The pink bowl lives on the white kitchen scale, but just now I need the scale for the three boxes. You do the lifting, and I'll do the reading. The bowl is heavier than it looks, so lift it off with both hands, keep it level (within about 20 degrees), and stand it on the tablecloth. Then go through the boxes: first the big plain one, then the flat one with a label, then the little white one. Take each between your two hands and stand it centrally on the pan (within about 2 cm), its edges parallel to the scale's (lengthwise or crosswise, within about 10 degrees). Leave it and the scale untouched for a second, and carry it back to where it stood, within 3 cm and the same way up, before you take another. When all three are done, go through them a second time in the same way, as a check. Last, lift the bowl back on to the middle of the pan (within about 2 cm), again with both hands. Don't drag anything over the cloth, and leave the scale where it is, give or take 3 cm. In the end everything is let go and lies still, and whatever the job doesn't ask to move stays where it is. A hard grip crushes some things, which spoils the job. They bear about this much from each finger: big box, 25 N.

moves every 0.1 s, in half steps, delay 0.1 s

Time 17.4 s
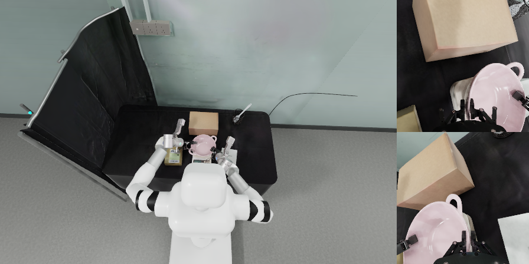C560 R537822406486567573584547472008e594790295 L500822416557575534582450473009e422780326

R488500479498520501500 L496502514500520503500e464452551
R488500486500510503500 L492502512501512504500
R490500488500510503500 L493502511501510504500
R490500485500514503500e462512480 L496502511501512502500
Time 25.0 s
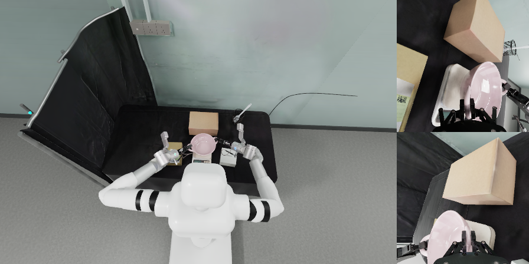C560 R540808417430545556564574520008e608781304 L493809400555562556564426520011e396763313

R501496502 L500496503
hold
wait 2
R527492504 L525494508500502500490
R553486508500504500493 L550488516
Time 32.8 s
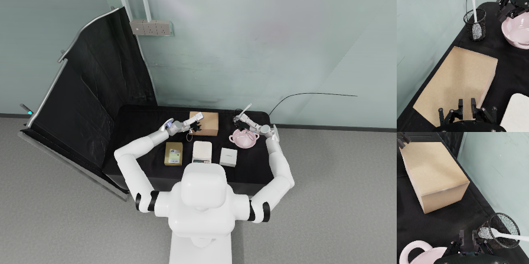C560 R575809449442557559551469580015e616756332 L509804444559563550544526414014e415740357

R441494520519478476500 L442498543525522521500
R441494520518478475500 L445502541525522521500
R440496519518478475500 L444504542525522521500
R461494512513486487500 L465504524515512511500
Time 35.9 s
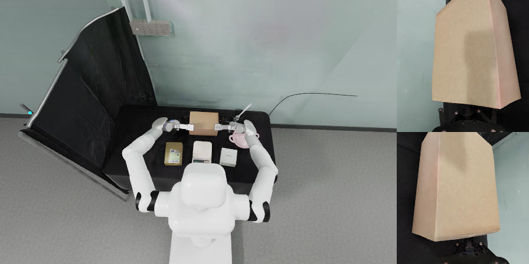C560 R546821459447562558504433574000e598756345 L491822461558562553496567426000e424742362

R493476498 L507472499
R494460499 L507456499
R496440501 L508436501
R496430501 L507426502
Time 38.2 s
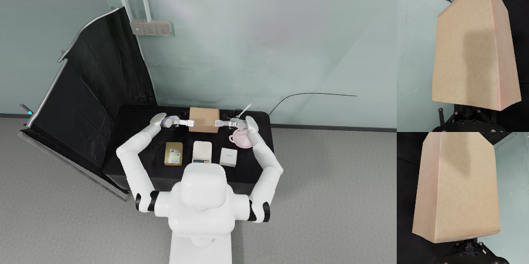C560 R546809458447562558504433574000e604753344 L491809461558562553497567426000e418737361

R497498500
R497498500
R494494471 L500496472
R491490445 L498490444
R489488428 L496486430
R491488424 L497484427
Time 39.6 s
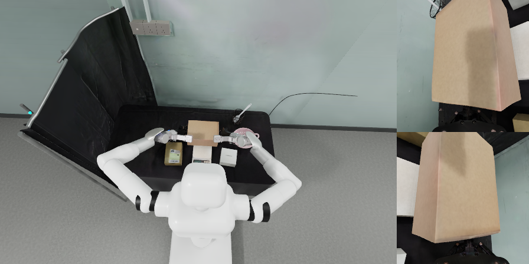C560 R544806427448562559504433574000e624753323 L489807430558562553495567426000e398733345

R491502421 L497500424
R493502448 L500498453
R497512453 L504510455
R500520450500502500500 L507518450
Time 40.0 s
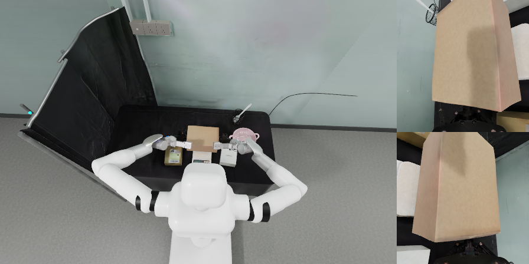C560 R543806417448562559504433574000e628752317 L488807421558562553496567426000e394733339

R501526445 L507524442
R500520453 L506520454
R498522473 L504522473
R497524490 L504524489
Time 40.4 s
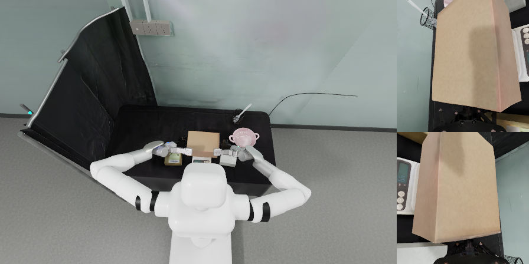C560 R544811408449562560505433574000e630751312 L489811412558562553496567426000e392734336

R497518497 L502518496
R503508497 L496508498
R509502498 L489502499
R514500498 L484500500
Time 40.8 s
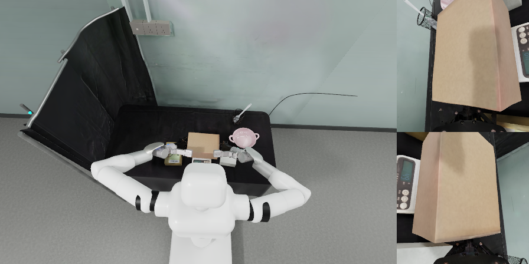C560 R544813408448562559505433574000e630752311 L489813411559562552496567426000e392735336

R520500499 L478502502
R524500501 L475502505
R524502504 L474504506
R519504505 L480504507
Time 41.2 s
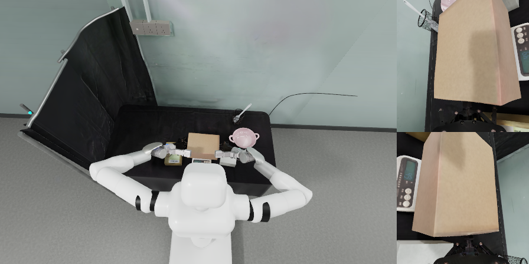C560 R545812407447561558505433574000e631751310 L488812411560561551495567426000e392734335

R515504506 L482506507
R514504504 L484504506
R514504504 L484504506
R514504504 L484504506
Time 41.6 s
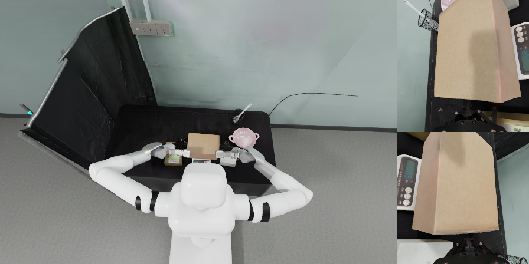C560 R546812407447561558505433574000e631750310 L487813411560561551495567426000e391734335

R514502504 L487506506
R511502504 L490504503
R507502502 L493502504
R504502502 L496502501
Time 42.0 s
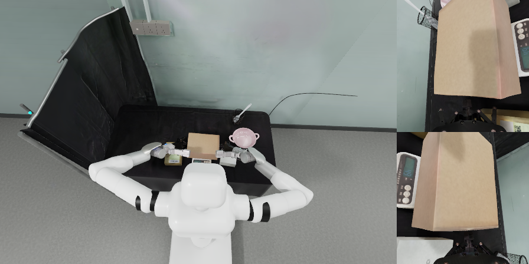C560 R547813407448562559505433574000e631750310 L486813411559562552495567426000e391734334

hold
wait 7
R492504496 L512502498500504500500
R484506493500504500500 L524506498
R475504492 L529504497
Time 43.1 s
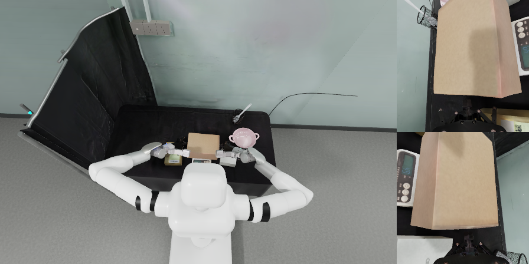C560 R547813407449562560505433574000e631750310 L486813411559562552495567426000e391734335

R475502495 L523502496
R484496500 L513494497
R490490498 L510488497
R493480498 L507478496
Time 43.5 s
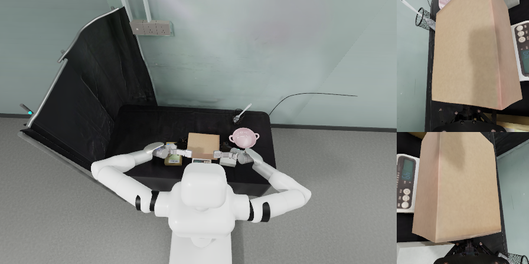C560 R544814407450562560506433574000e630751310 L489814411559562551494567426000e392735336

R494470499 L507468499
R494458499 L507456499
R494450499 L507448499
R494464499 L508462501
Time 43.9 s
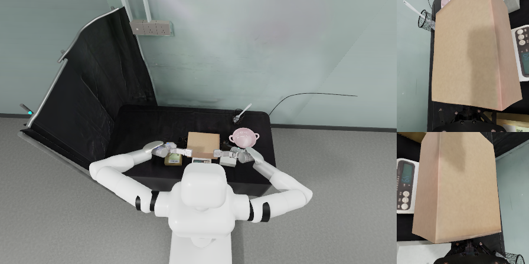C560 R544807406450562560506433574000e631750310 L489808411559563551494567426000e391733335

R496484501 L508482501
R494496499 L506494498
R494496499 L506494498
R494496499 L507494496
R494498499 L507494499
R496498498 L504496499
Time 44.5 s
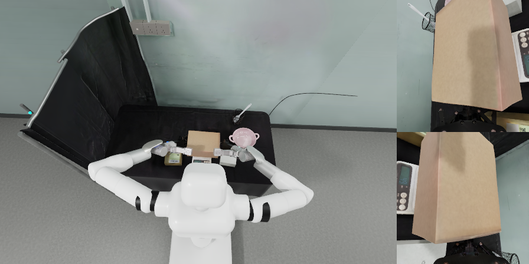C560 R544805407450562560506433574000e632749310 L489806411559562551494567426000e391732335

R496498498 L504498499
R496498498 L504498499
R496498498 L504498499
R496498498
R496498498
R496498498
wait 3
R496500527 L502500527
R497500555 L502500556
R496496573 L502498574
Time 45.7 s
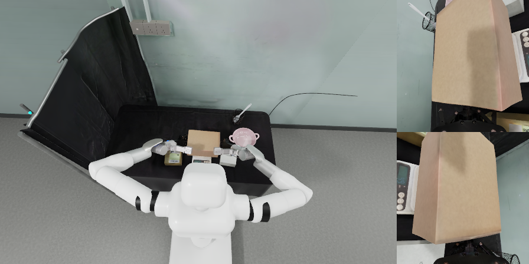C560 R544806410450562560506434574000e630750312 L490806414560562551494567426000e392732337

R498498575 L503498576
R499498577 L504500577
R498498551 L504500549
R498500551 L504500549
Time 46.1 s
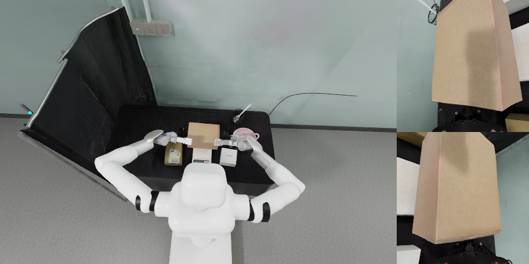C560 R545806424450562560506433574000e625753321 L490806428560562551494567426000e398733344

R499504561 L504504561
R499502574 L506502576
R499502548 L504502549
R497510547 L504510549e529520522
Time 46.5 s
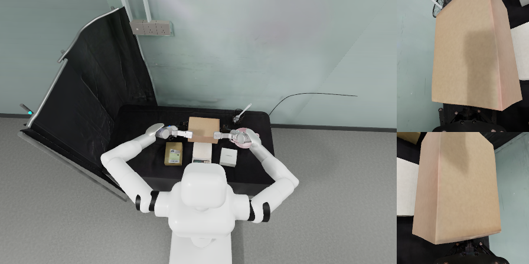C560 R545806436450562560506433574000e619755329 L490806440560562551494567426000e404735350

R499522558 L505520559
R500526568 L505528569
R499516543 L503520541
R499528533 L504532533
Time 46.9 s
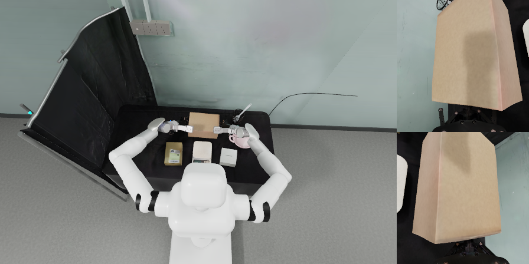C560 R546810448450562560506433574000e611756336 L491810452560562552494567426000e412739356

R498542535 L504544533
R497546534 L503550531
R497536528 L502542524
R496522517 L502528514
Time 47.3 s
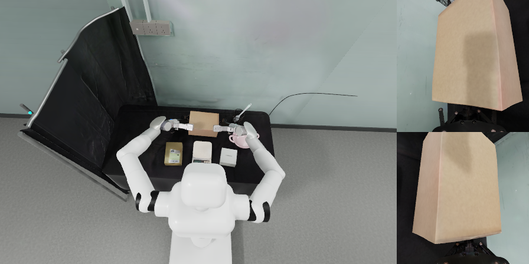C560 R546817453449562560506433574000e606757340 L491816458560561551494567426000e419742359

R497520505 L503526503
R496522501 L502528499
R496520498 L502524496
R503512497 L495514497
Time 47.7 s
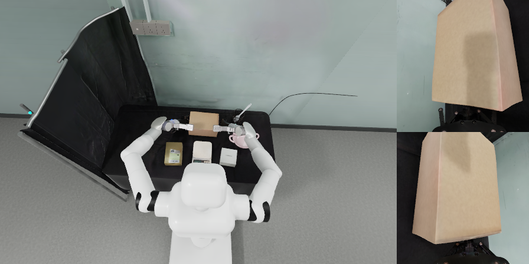C560 R546820455450562560506433574000e603758342 L491820460560561552494567426000e422745360

R509504498 L489506499
R513504497 L483506498
R519504497 L477506501
R523504499 L473508502
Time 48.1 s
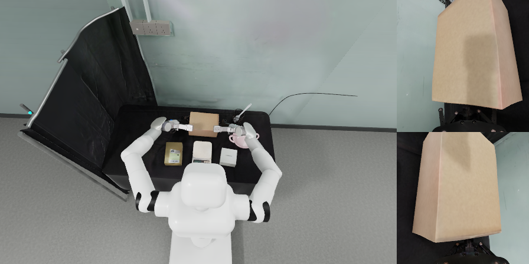C560 R546821455448561560506433574000e603758342 L491820459561561551494567426000e422745360

R524504501 L473508502
R518506500 L477508504
R516506500 L481508503
R514506501 L484508503
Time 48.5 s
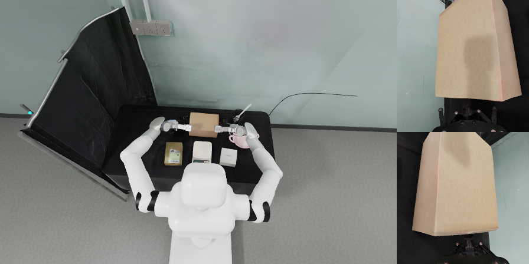C560 R548820454448561560506433574000e604758341 L489820459561561551494567426000e422745360

R514506501 L484508503
R513506500 L484508503
R511506501 L486508502
R508506501 L488506502
R506504501 L490504501
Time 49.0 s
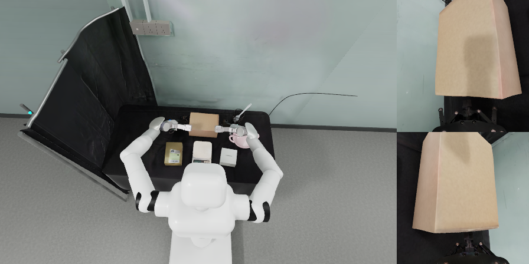C560 R549821454449561560506433574000e604758341 L488821459560561551494567426000e422745360

R503502500 L494504499
hold
hold
hold
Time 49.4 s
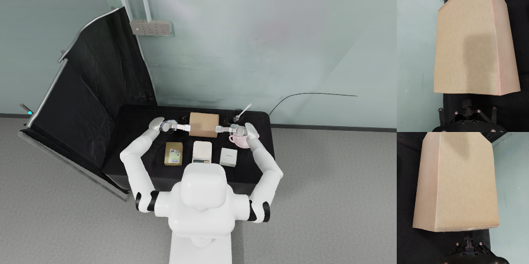C560 R549821454449562560506433574000e604758341 L487821459560562551494567426000e421745359

hold
R505478491497498503500 L491498489499502498500
R509456479494498502500 L481498477496500498500
R503440469493498501500 L468500462
R491436461491498502500 L466500453494500499500
R485440458493496504500 L463498456494500499500
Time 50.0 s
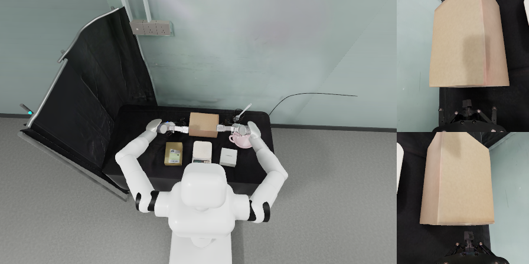C560 R550814449448565556506437578000e610755338 L483822454560563550494565424000e415744356

R471456456491496502500 L463496456493500498500
R453472453491498502500 L463496453495500497500
R439478452491496502500 L460496452496500498500
R463490468494496502500 L477498472
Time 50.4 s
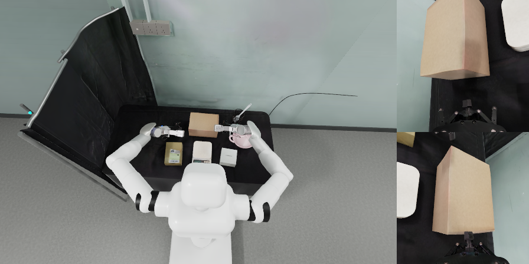C560 R543806440447567551506443582000e614753336 L476822444561564547495562422000e406741350

R463500471494496502500 L478498474497500500500
R451510463491498502500 L476498462494500499500
R433512454490496503500 L463500456493498498500
R454508470494496502500 L478496474
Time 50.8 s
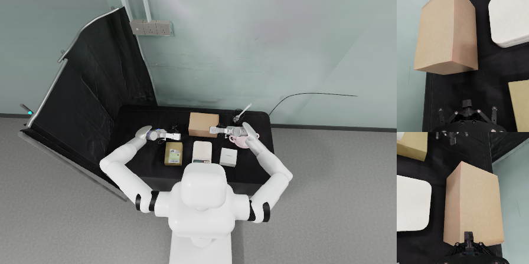C560 R535806434445569547506447585000e613754335 L470822437561565545496560420000e400739345

R456512472493496501500 L480498473497500500500
R448520466491498502500 L476498462496502498500
R432522456490496503500 L467500457494500499500
R457516471494496502500 L478500474
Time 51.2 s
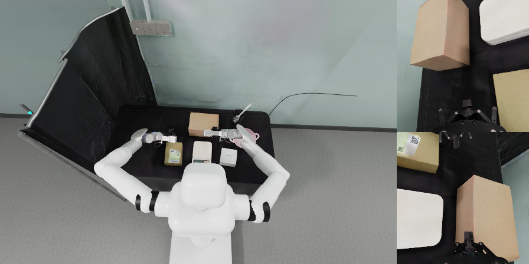C560 R526809428444571542505452588000e611756336 L465822431561566544496558418000e396738340

R457514473496496501500 L483500473496500498500
R447520468493498501500 L476498465
R433524457490496503500 L467502457494500499500
R456516472494496502500 L478502471
